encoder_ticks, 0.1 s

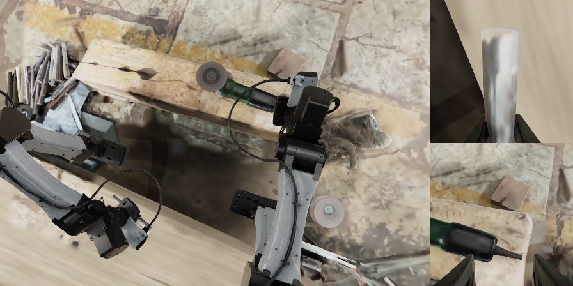R joints 4 65 56 -38 -7 -8, 322 -263 209, 67 18 -72, 26 -96 0, 45. L joints -123 85 53 -45 0 -13, -159 67 72, -12 -18 -98, -94 34 6, 20. Camera 93 -202 872, 7 14 -99, 34 -93 -10
2098,2791,2684,1620,1964,1958,45,648,3019,2655,1531,2050,1895,20

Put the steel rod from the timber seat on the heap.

2098,2791,2684,1620,1964,1958,44,751,2947,2644,1463,2099,1989,0
